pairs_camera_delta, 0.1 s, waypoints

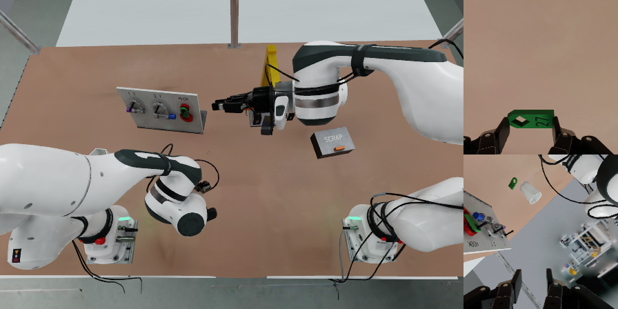R -44 -153 655, -97 4 25, -21 46 -86, 34. L -162 133 890, -17 -13 98, -93 36 -12, 55. Camera 935, -1 -36 -93

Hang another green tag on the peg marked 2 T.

R: position x=+0 y=+0 z=+0 rotation rx=-0.2 ry=+0.2 rz=+0.0 grip=+1 | L: position x=-11 y=-25 z=-6 rotation rx=+9.9 ry=+4.3 rz=-10.5 grip=-40
